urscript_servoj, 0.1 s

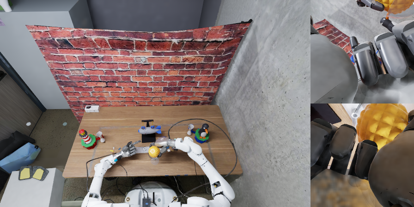R joints -39 -50 -23 -116 -17 19 51, 435 -48 186, -13 17 -98, -80 -61 0, 73, tips -76 -123 230, -74 -219 228, -30 -140 134, -6 -137 140, 10 -146 127. L joints 49 25 9 -73 -55 32 -57, 497 113 206, -12 -63 77, 36 -75 -55, 68, tips -69 132 220, -69 214 220, -28 154 120, -7 157 116, 12 162 110. Camera -71 -41 1339, 65 0 -76, -2 -100 -1
servoj([-0.6855, -0.8707, -0.4045, -2.0247, -0.2986, 0.3307, 0.8979]) # right
rq_move(58) # right
set_thumb([-0.076, -0.123, 0.230]) # right
set_index([-0.074, -0.219, 0.228]) # right
set_middle([-0.030, -0.140, 0.134]) # right
set_ring([-0.006, -0.137, 0.140]) # right
set_little([0.010, -0.146, 0.127]) # right
servoj([0.8598, 0.4374, 0.1575, -1.2752, -0.9679, 0.5518, -0.9865]) # left
rq_move(73) # left
set_thumb([-0.069, 0.132, 0.220]) # left
set_index([-0.069, 0.214, 0.220]) # left
set_middle([-0.028, 0.154, 0.120]) # left
set_ring([-0.007, 0.157, 0.116]) # left
set_little([0.012, 0.162, 0.110]) # left

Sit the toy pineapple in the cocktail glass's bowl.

servoj([-0.6851, -0.8700, -0.4086, -2.0138, -0.2997, 0.3472, 0.8953]) # right
rq_move(0) # right
set_thumb([-0.081, -0.113, 0.228]) # right
set_index([-0.076, -0.226, 0.226]) # right
set_middle([-0.030, -0.139, 0.134]) # right
rq_move(66) # left
set_thumb([-0.068, 0.133, 0.220]) # left
set_middle([-0.028, 0.153, 0.120]) # left
